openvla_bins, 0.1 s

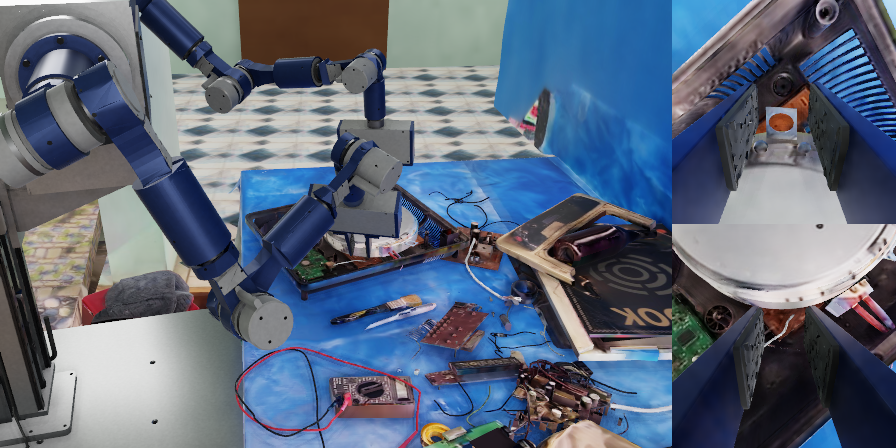R 46 44 1265, 10 51 86, 98 10 -18, 24. L 93 -63 1477, 7 81 58, 98 4 -19, 30. Camera 704, 1 -88 -48

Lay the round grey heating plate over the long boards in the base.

127 125 124 127 128 128 71 128 123 125 130 126 126 85
